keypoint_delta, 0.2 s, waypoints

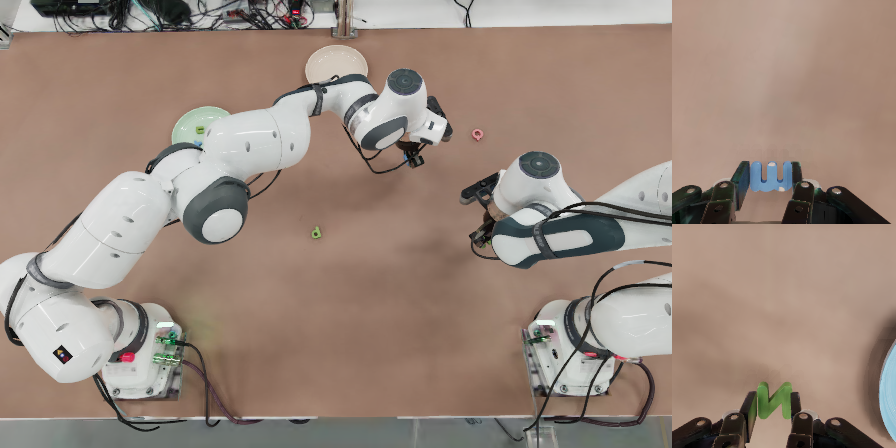R 377 995 313, 5 99 -10, 87 0 49, 28. L 195 996 557, 22 97 8, 34 0 -94, 35. Camera 1057, -1 94 34, 100 1 0

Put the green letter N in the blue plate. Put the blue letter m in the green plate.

R528488519525501514476501486 L460487509489501532513500467
